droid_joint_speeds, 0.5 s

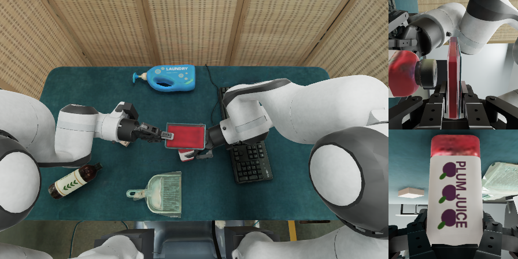R joints -20 22 27 -142 70 120 -22, 372 -3 95, -21 88 -42, -97 -23 0, 51. L joints 7 16 2 -141 -72 82 23, 372 56 220, -20 -98 0, 0 0 100, 14. Camera 142 -23 861, 37 -1 -93, -2 -100 0

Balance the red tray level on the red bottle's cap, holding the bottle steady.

[0.00, 0.00, 0.00, 0.00, 0.00, 0.00, 0.00, 0.86, 0.02, 0.01, -0.02, 0.00, 0.00, 0.01, 0.00, 1.00]
